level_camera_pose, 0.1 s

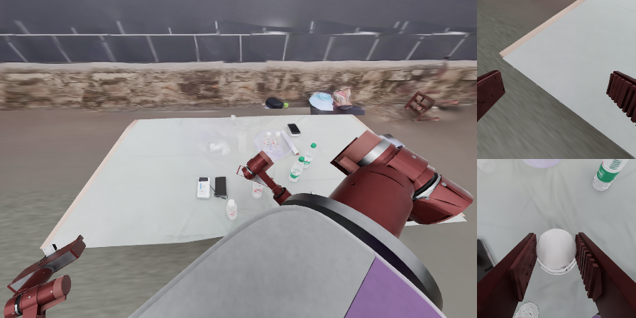R 113 689 486, 27 82 50, 89 -1 -46, 32. L -728 737 167, -52 60 61, 76 1 65, 92. Base. Head -40 48. Camera 927, 0 74 67, 100 0 0
R528672371527582550589499454032 L318684292448560561576501565092 B500500500 E500500

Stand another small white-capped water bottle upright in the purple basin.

R532664380525583550590499456000
